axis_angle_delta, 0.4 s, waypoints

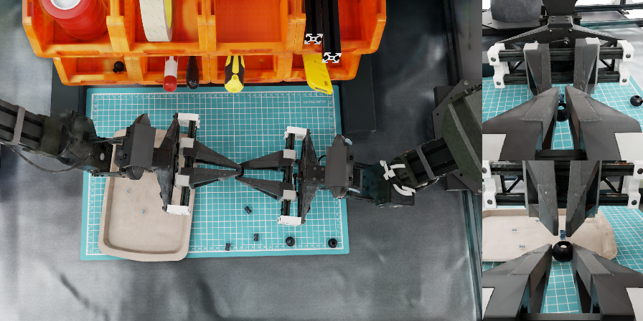R -60 -36 72, 12 99 0, 99 -12 -1, 13. L -58 -18 96, -12 -99 -1, -99 12 1, 2. Camera -176 -5 800, 18 -4 -98, -3 -100 3

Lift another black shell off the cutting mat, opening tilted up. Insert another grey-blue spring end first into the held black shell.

right position: 0.0 0.0 0.0; gripper: 0.0
left position: 0.0 -0.2 -0.5; rotation: 0.98 0.04 0.21 0.3; gripper: 0.0
